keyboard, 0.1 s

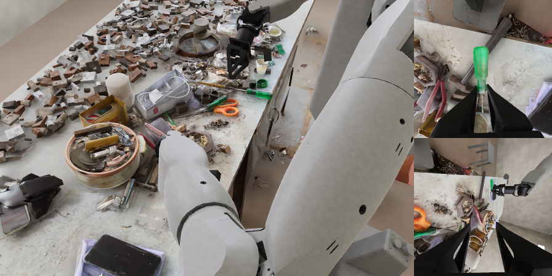R 77 686 902, -35 50 -79, -20 -87 -46, 49. L -66 815 552, 6 98 19, -18 20 -96, 20. Camera 904, 0 74 67, 100 0 0

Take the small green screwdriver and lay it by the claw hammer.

R> d1 z2 L> a1 f5 s7 k1 x20
